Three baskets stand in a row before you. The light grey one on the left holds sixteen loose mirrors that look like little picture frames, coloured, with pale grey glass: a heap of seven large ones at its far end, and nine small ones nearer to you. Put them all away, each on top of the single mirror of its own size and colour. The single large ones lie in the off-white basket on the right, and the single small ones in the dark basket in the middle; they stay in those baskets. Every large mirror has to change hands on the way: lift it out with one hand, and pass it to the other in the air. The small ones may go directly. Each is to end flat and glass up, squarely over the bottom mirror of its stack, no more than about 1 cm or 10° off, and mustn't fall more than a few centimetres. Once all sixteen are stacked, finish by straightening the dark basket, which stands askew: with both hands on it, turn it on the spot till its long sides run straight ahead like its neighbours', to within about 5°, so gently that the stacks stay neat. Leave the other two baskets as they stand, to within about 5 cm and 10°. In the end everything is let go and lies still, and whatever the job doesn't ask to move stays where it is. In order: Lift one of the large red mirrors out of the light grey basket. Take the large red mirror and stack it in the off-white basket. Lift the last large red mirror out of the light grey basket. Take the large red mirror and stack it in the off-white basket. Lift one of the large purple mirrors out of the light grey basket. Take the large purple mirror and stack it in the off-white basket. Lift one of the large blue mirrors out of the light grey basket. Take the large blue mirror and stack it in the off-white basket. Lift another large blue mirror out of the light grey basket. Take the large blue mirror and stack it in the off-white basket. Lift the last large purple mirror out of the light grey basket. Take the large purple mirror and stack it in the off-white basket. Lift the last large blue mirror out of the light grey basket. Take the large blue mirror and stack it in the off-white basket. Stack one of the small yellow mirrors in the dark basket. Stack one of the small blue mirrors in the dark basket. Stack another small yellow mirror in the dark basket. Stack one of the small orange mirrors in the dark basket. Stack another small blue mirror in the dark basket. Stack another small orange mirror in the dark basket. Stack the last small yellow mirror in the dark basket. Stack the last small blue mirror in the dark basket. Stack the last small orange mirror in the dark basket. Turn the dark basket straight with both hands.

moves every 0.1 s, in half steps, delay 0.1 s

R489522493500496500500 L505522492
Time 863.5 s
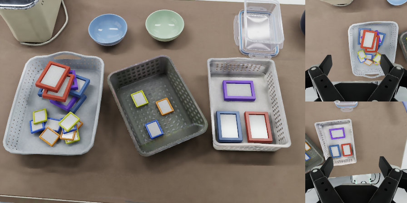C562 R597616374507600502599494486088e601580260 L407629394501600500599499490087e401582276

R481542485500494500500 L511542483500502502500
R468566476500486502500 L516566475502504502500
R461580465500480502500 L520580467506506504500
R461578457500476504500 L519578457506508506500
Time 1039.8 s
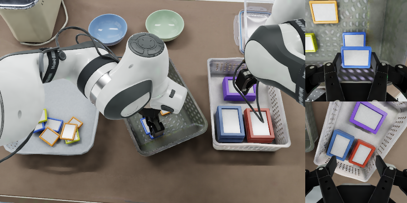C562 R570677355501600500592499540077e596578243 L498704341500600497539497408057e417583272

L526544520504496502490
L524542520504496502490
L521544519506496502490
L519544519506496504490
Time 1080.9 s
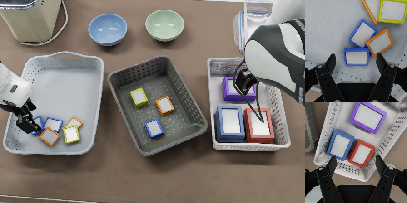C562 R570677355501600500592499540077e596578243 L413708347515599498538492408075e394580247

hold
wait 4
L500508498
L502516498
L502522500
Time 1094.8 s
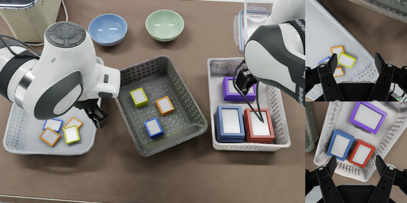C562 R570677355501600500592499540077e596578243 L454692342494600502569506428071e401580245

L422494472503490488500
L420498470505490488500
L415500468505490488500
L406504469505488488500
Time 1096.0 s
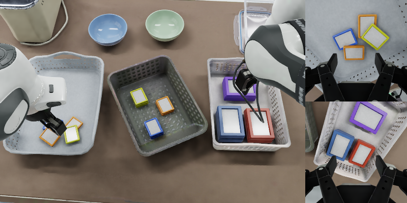C562 R570677355501600500592499540077e596578243 L426701339497600506582505443071e396582232

L479532487
L481528489
L481528491
L483528493500500496500
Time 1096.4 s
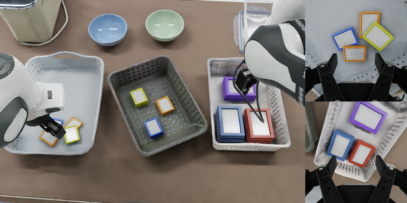C562 R570677355501600500592499540077e596578243 L425704338498600508582506443071e397582233

L484528495
L484530495
L484524495
L486518495
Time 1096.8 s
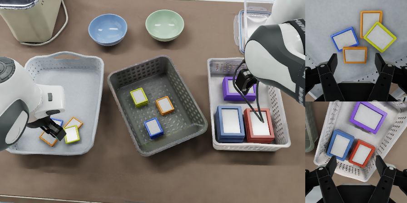C562 R570677355501600500592499540077e596578243 L425707338498600507582506444071e397582234

L485512493
L485508493
L485508493
L485508493
L488506495
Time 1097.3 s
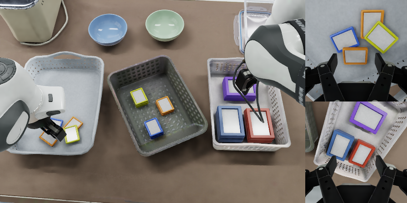C562 R570677355501600500592499540077e596578243 L424708338498600507582505444071e398581235

L492504495
L498500496
L502498496
L504496498
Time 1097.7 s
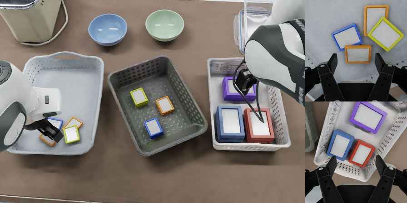C562 R570677355501600500592499540077e596578243 L422710338499600507582505443071e397581235

L504494498
L504494498
L504494498
L502494498
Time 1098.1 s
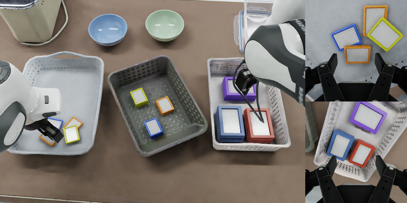C562 R570677355501600500592499540077e596578243 L423709338500600507582504443071e397581235

L502496498
L502496498
hold
L502500496
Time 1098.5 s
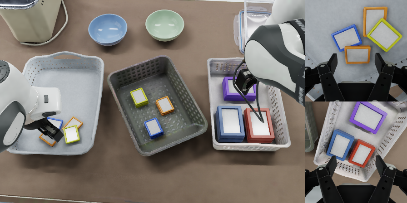C562 R570677355501600500592499540077e596578243 L423709338500600508582504443071e397582235

L502502496
L502502496
hold
hold
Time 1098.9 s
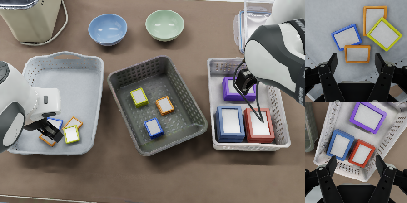C562 R570677355501600500592499540077e596578243 L423709337500600507582504443071e397582234

hold
L502508500
L502516500
L502522502
L502526504
L503528508
L503532510
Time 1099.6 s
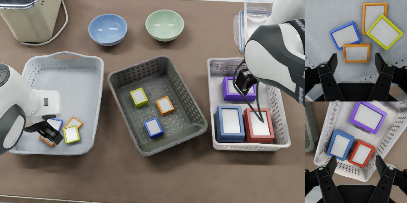C562 R570677355501600500592499540077e596578243 L422710336500600507582505443071e397582235

L505534512498498500500
L505530512
L505526514
L505522514
